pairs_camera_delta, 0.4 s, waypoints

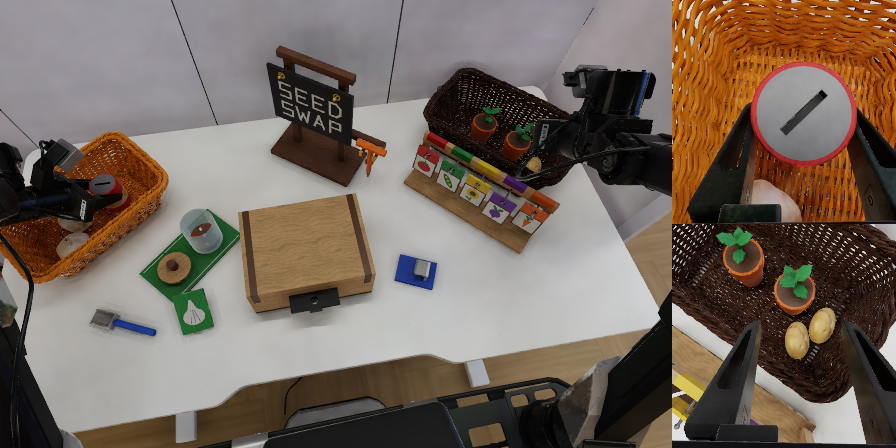R 371 -161 725, 6 -35 94, 100 6 -4, 53. L -446 -65 818, 42 -23 88, 83 49 -27, 52. Camera 757, 0 -46 -89

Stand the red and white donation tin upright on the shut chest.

R: position x=+0 y=+0 z=+0 rotation rx=+0.0 ry=+0.0 rz=+0.0 grip=-1 | L: position x=+0 y=-2 z=-3 rotation rx=+0.6 ry=+0.0 rz=+0.3 grip=-41
